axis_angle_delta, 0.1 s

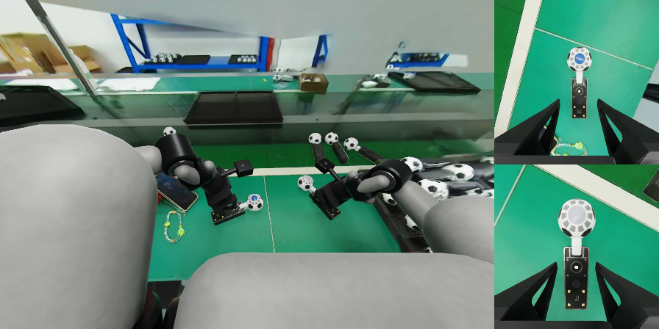R 406 -197 40, 38 22 -90, 50 -87 0, 63. L 361 115 98, 14 -35 -93, -93 -37 -1, 62. Base. Camera 65 60 547, 70 0 -72, 0 -100 0

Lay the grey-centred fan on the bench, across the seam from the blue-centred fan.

right position: 0.0 0.2 2.8; rotation: 0.88 -0.21 0.42 0.2; gripper: 6.4
left position: 0.0 0.0 0.0; rotation: 0.37 -0.11 0.92 0.1; gripper: 6.4
base: 0.0 0.0 0.0
